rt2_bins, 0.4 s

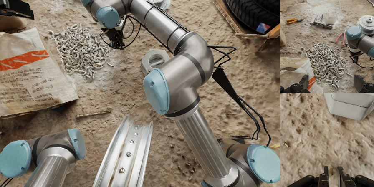R 583 117 29, -11 -33 -94, -96 28 1, 20. L 382 343 450, 51 0 -86, 1 -100 1, 88. Camera 72 3 770, 29 0 -96, 2 -100 0

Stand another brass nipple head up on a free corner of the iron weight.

0 128 128 121 127 129 130 198 128 128 128 128 128 128 0
